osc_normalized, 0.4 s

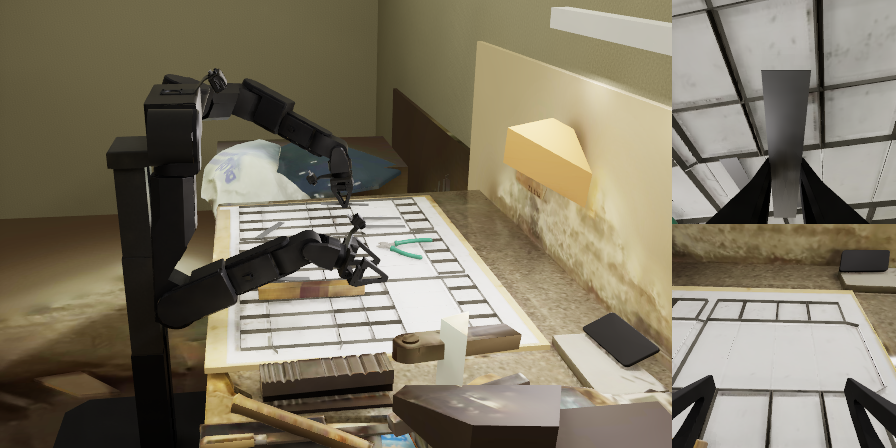R 442 -240 108, 93 -3 -37, -2 -100 2, 100. L 458 383 59, 12 -1 -99, 18 98 1, 21. Camera 129 -1758 781, 13 93 -34, 99 -14 0

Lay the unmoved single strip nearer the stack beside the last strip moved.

[0.000, 0.000, 0.000, 0.000, 0.000, 0.000, -0.99, 0.298, 0.215, -0.062, -0.004, 0.016, 0.134, 1.00]
